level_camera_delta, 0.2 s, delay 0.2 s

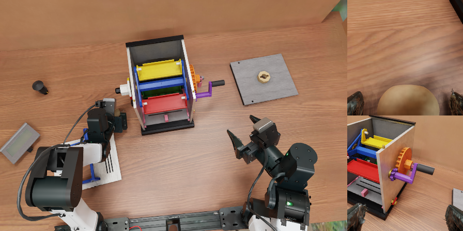R 183 677 210, -49 28 82, 85 -6 53, 69. L -242 926 343, 3 64 76, 100 0 -4, 78. Camera 947, -1 94 34, 100 1 0

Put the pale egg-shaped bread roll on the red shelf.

R500500500500500500501 L500501499501500499501
